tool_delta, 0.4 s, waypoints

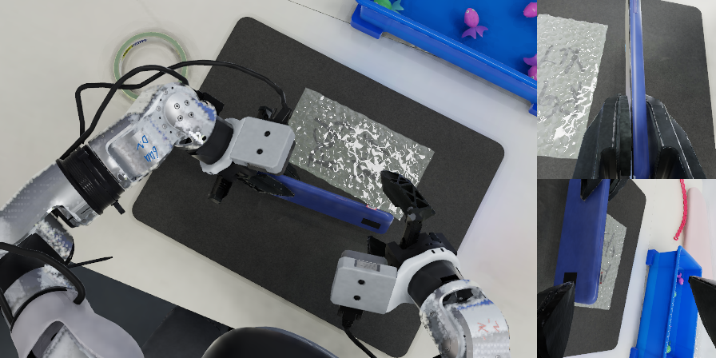R 113 832 121, -36 60 71, 10 -73 67, 83. L 22 910 162, 72 60 -34, -36 -9 -93, 9. Camera 990, 0 98 18, 100 0 0

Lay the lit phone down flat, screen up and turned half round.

R488515517550485550501 L471493509498494514491
